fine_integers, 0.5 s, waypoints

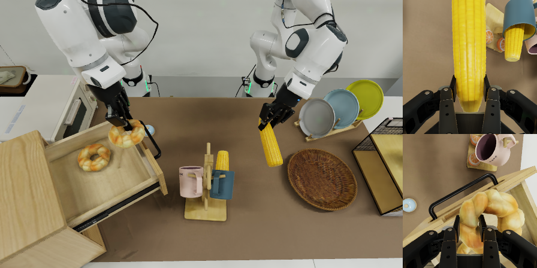R 643 -226 352, 14 23 -96, 99 4 16, 31. L 587 221 259, 26 -38 -89, 27 -85 45, 40. Camera 1072 -31 892, -59 3 -81, 2 100 2
64256,-22622,35196,-20962,-22288,-4112,3149,58653,22109,25864,26539,4472,2726,3981

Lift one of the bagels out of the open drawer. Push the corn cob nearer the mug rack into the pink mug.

59461,-21248,35541,-18244,-24220,-3499,16,57052,16557,30169,25296,5316,1390,13
